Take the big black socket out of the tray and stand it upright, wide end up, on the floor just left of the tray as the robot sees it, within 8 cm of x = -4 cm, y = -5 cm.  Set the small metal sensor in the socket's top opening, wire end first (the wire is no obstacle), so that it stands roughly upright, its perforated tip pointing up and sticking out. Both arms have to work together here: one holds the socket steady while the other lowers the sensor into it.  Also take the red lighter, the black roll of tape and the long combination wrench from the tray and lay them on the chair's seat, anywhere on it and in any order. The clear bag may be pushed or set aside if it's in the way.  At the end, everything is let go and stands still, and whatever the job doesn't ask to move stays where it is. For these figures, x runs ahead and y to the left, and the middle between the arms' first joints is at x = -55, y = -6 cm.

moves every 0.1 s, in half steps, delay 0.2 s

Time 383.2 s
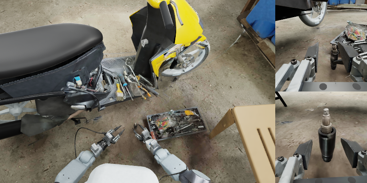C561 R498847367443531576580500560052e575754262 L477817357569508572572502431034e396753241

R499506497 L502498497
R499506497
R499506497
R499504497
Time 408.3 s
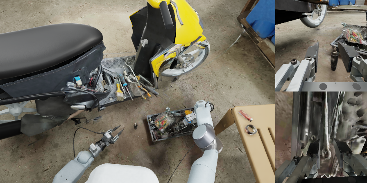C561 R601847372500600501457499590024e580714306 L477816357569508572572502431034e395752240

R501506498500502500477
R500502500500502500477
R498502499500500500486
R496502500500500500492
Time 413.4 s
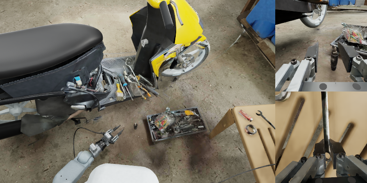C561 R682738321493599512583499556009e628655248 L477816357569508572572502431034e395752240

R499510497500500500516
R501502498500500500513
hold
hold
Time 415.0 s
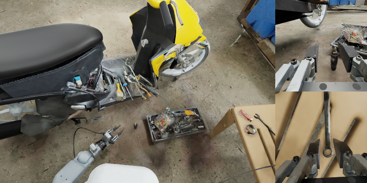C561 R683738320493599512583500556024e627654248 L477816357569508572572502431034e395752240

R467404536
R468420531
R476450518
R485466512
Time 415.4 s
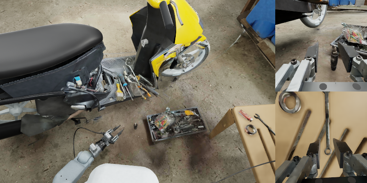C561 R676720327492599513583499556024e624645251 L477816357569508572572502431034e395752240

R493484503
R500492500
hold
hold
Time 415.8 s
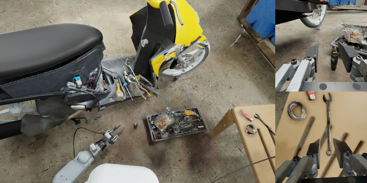C561 R674716328493599512583499556024e621639253 L477816357569508572572502431034e395752240

hold
hold
hold
hold
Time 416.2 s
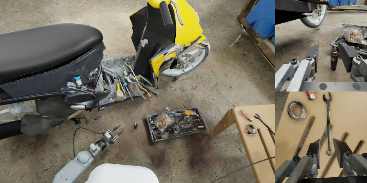C561 R674715328493599512583499556024e621639253 L477816357569508572572502431034e395752240

hold
hold
hold
hold
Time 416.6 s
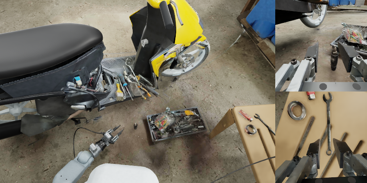C561 R674715328493599512583499556024e621638254 L477816357569508572572502431034e395752240

hold
hold
hold
hold
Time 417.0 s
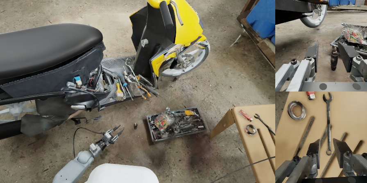C561 R674715328493599512583499556024e621638254 L477816357569508572572502431034e395752240

done
